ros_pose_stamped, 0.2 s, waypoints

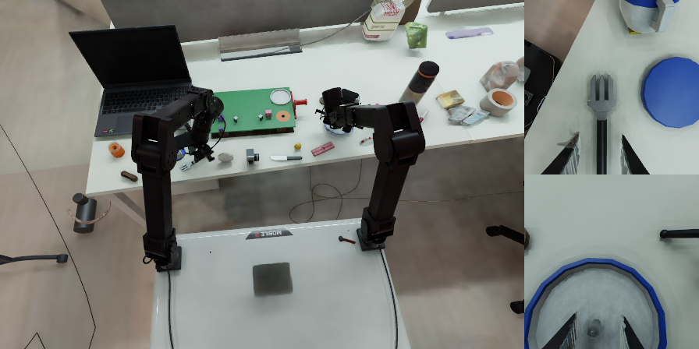R 442 -310 27, 52 -38 -77, -57 -82 2, 33. L 337 230 35, -18 38 -91, 87 49 3, 33. Camera -198 31 886, 46 -3 -89, -10 -100 -2
right_pose: {position: {x: 0.4416, y: -0.3104, z: 0.0274}, orientation: {x: 0.898, y: -0.277, z: 0.324, w: 0.110}}
right_gripper: {position: 0.0331}
left_pose: {position: {x: 0.3367, y: 0.2298, z: 0.0350}, orientation: {x: -0.491, y: -0.844, z: -0.122, w: 0.179}}
left_gripper: {position: 0.0326}

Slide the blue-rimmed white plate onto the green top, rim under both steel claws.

right_pose: {position: {x: 0.4436, y: -0.3083, z: 0.0263}, orientation: {x: 0.898, y: -0.278, z: 0.325, w: 0.103}}
right_gripper: {position: 0.0289}
left_pose: {position: {x: 0.3366, y: 0.2297, z: 0.0349}, orientation: {x: -0.491, y: -0.844, z: -0.122, w: 0.179}}
left_gripper: {position: 0.0332}
